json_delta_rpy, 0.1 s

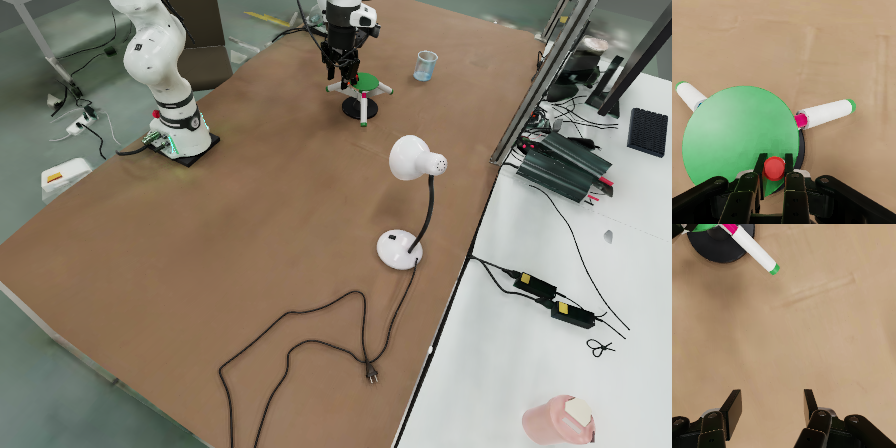R 436 -281 283, 0 0 -100, 94 -34 0, 57. L 387 -32 146, 40 5 -91, 14 -99 0, 18. Camera 862 -1159 882, -23 54 -81, 88 48 7

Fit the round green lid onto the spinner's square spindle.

{"right": {"grip": 0.63}, "left": {"position": {"x": 11.2, "y": 0.4, "z": -0.3}, "grip": 0.00}}
